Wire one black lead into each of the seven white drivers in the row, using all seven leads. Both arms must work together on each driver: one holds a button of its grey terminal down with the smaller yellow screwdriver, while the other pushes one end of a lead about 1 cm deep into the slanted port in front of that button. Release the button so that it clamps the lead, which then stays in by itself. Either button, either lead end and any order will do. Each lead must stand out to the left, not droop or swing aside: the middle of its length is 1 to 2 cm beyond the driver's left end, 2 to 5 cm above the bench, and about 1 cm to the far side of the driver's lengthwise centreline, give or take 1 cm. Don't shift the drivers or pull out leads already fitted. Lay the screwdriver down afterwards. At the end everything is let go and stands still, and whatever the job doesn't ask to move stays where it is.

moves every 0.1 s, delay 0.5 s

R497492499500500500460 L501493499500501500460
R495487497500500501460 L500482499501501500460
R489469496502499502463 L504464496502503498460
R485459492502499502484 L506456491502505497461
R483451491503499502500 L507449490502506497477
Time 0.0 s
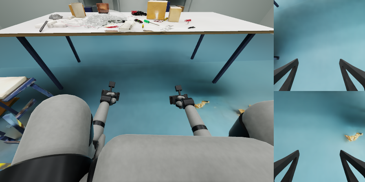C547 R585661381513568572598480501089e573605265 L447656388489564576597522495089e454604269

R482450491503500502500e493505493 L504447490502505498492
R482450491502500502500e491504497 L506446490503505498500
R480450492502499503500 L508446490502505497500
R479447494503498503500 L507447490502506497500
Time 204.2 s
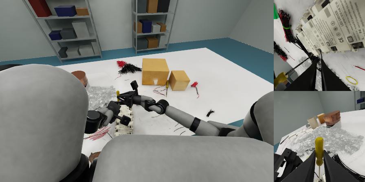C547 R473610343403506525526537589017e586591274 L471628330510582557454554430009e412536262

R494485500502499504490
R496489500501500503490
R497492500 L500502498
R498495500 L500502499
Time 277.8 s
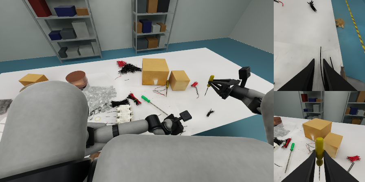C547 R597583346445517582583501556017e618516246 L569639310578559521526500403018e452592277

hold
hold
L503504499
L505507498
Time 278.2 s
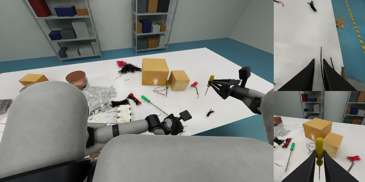C547 R597583346444517581583501556017e618516246 L569639310578559521526500403018e452593277

L506508497
L503508497
L503506498
L503508499e504507494
L502508499e504508493
L501507499
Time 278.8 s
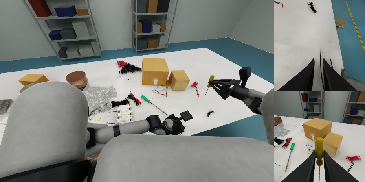C547 R598583346444518581582501557017e618516246 L570640310578559521526500403018e453594277

L501506500
L500506501
L499507501
L498507500
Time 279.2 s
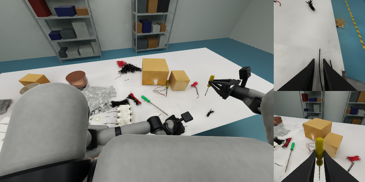C547 R598583346444518581582501557017e618516246 L571642310578559521525500403018e454595276

L498507500
L498507500
L498507500
L497507499
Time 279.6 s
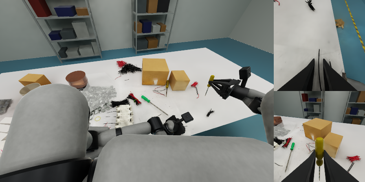C547 R598583346444518581582501557017e618516246 L572642310579558521525500403018e455596275

L498506499
L498505499
L498505499
L499504499
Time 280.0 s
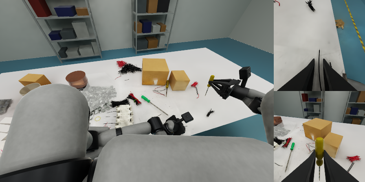C547 R598583346444518581582501557017e618516246 L572642310579558521525500403018e455596275

L499504499
L499504499
L499504499
L499504499
L499504499
L499504499
L499504499
L498504499
L498504499500500501495
L498504499500500501495
L498504499500500501493
L498503500500500501495
L498503500500500501495
L498503500500500501495
L498503500
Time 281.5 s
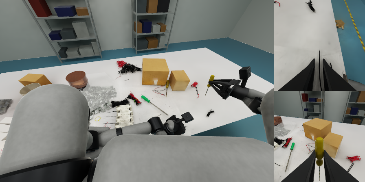C547 R598583346444518581582501557017e618516246 L573642310579558521526500403014e455596275

L498503500
L498503500
L499503500
L499500500
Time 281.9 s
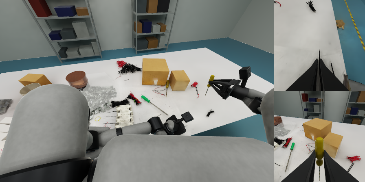C547 R598583346444518581582501557017e618516246 L573642311579558521526500403002e455596275

L499497500
L499491500
L500485500
L495476500
L490468501
L491470503502500496500e485496497
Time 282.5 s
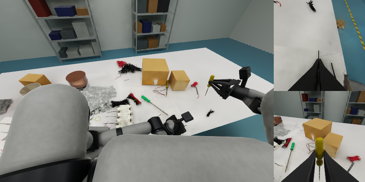C547 R598583346444518581582501557017e618516246 L572642311578558521526500403002e455596275

L493479503502500496500e489499495
L495484503501500497500
L498485500500501497500
L501483501501501496500
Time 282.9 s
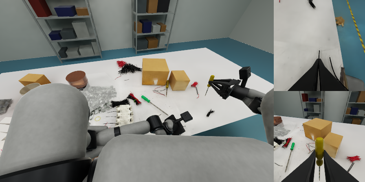C547 R598583346444518581582501557017e618516246 L568638309576561520526499403002e452594275

L501483501501501495500
L501484501501500495500
L501484502501500496500
L504483502501501496500
